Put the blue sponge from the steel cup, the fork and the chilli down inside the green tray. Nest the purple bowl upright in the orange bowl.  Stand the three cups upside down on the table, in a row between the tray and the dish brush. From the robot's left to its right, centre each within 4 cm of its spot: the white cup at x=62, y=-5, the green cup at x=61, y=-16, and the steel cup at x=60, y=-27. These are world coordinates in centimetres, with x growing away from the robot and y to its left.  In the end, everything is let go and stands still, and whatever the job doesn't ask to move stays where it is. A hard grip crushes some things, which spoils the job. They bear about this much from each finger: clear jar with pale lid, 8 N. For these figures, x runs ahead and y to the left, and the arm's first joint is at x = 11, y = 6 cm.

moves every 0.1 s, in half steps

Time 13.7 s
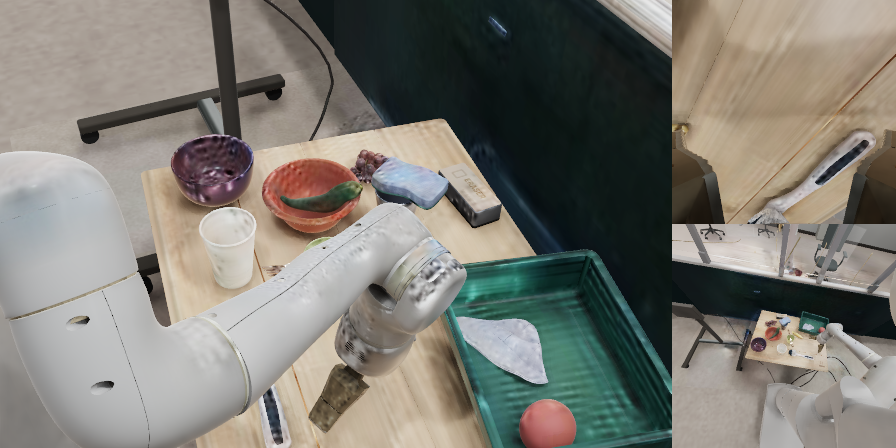C543 R505728416478596518439501420146e451614355

R503476499
R504452497
R513414506502500496500
R516390512501498494500
R526390548501498489492
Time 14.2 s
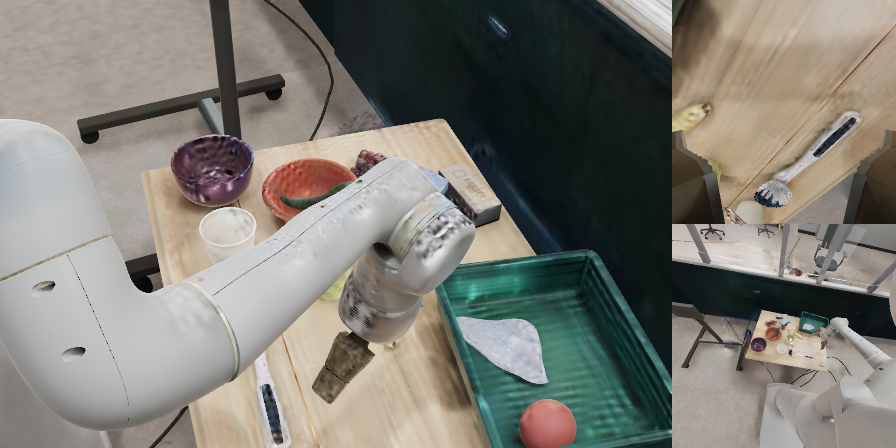C543 R507713416479596518440502420146e447607356

R531402581500496487492
R531432614500494487490
R531456627498494486493
R529480635497492488491e554482587
R530490640496492489493e559488596
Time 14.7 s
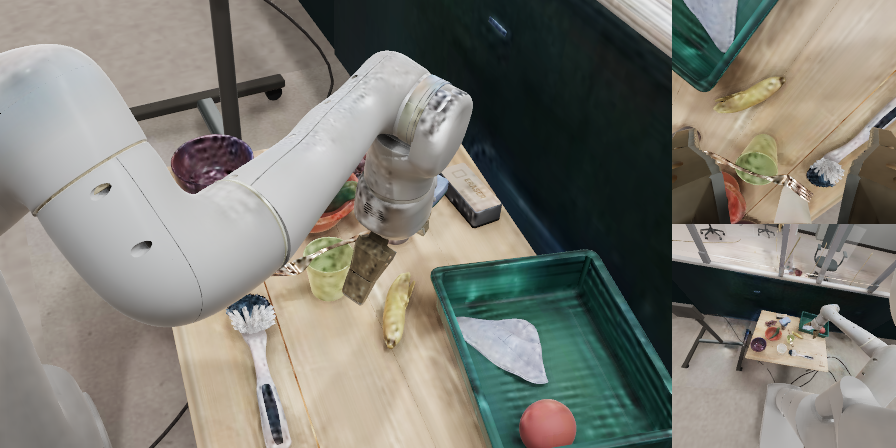C543 R516698446491598516442508419128e456600373

R528496639493492492490
R527498641491492491493
R525502640492492494491
R523504639490492498493
R523506639491492500491
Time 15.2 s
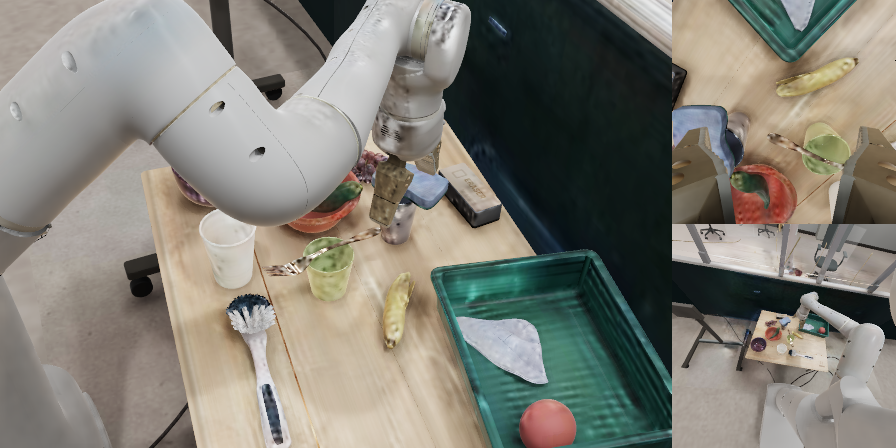C543 R523697475496600508446505416115e469602398

R522508641492492498494
R519512628494496499495e532516634
R517514619496496500500e522516627
R515516582
R502524552
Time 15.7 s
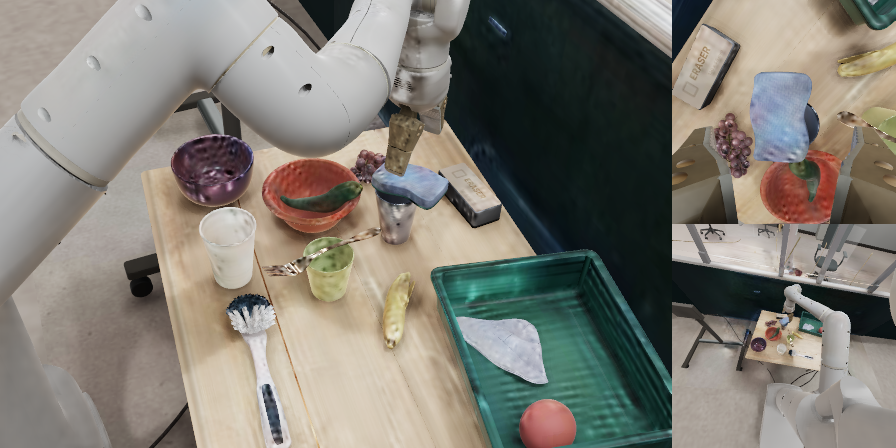C543 R529699505496600504449501414107e477607428

R502518519
R501508507
R502500501
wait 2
R500522500
R500544500
